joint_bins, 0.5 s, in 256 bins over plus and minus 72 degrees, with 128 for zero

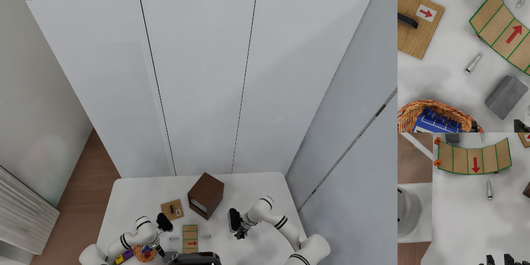R joints 32 78 -107 -99 -106 -91 130, 291 -209 155, 1 24 -97, 100 0 1, 18. L joints -34 -94 118 111 128 105 -191, 242 193 114, 0 0 -100, -75 -66 0, 55. Camera -48 -35 1271, 69 -1 -72, -4 -100 -3

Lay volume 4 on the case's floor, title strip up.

128 128 128 128 128 128 128 78 134 132 90 130 122 153 62 239
